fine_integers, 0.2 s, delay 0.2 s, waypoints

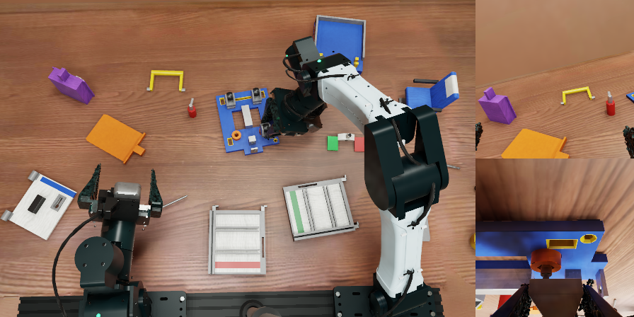R 386 -33 46, -9 51 -85, -99 -15 1, 30. L 242 246 186, 100 -4 -8, -6 -97 -24, 90. Camera 18 46 899, 33 -1 -95, -3 -100 0
38566,-3316,4622,-20725,17773,5920,3038,24153,24562,18597,-21841,3166,-20334,8979

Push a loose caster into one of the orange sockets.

38566,-3316,3622,-20762,17769,5794,1980,24152,24562,18616,-21831,3172,-20337,8980
